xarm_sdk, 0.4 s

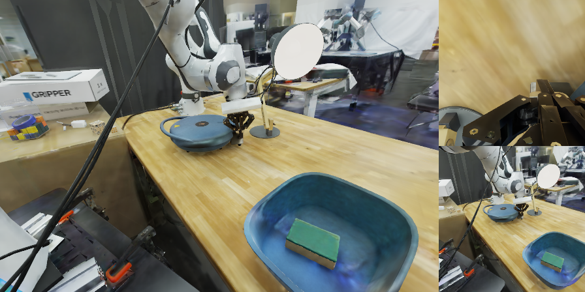R 716 -71 66, 12 -5 -99, -56 82 -11, 0. Camera 65 -417 423, 72 51 -48, 55 -84 -6
arm.set_servo_cartesian([716.1, -70.8, 66.2, -173.9, 3.8, -145.2])
arm.set_gripper_position(0)

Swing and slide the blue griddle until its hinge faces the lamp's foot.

arm.set_servo_cartesian([748.8, -49.9, 69.8, -173.2, 5.8, -140.0])
arm.set_gripper_position(4)
